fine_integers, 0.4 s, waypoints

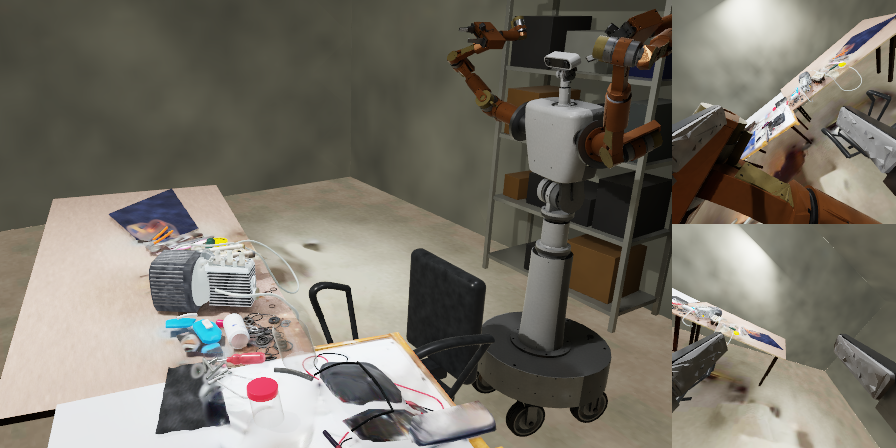R 190 -529 689, 100 3 3, 1 -89 46, 84. L 304 450 692, 96 1 -28, -17 -78 -60, 84. Base. Head 0 25. Camera 1488 1883 798, -27 -90 -34, -96 28 0
18987,-52853,68876,19303,4992,20011,8391,30415,45024,69193,-21098,7304,-15748,8389,0,0,0,0,4305

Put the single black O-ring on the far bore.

18979,-52855,68876,19299,4996,20006,8391,30415,45021,69197,-21096,7305,-15751,8382,1738,-726,-143,0,4305
